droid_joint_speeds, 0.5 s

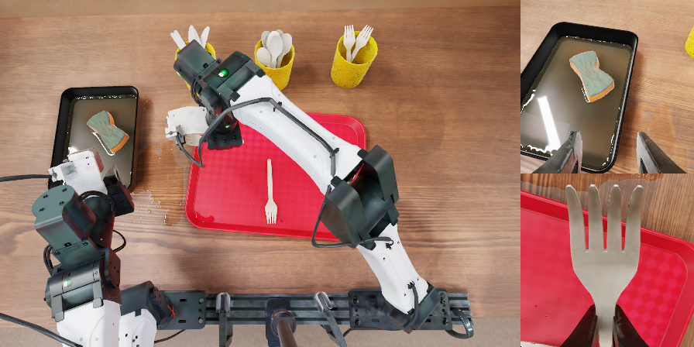R joints 45 135 130 -73 -10 -56, 339 123 123, 3 26 -97, 98 17 7, 9. L joints 19 35 24 -21 3 3, 252 323 166, 82 21 -54, 25 -97 0, 37. Camera 55 30 790, 29 0 -96, -2 -100 -1

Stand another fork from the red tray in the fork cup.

[-0.11, -0.37, -0.53, 0.45, -0.06, 0.55, 1.00, 0.00, 0.00, 0.00, 0.00, 0.00, 0.00, 0.62]
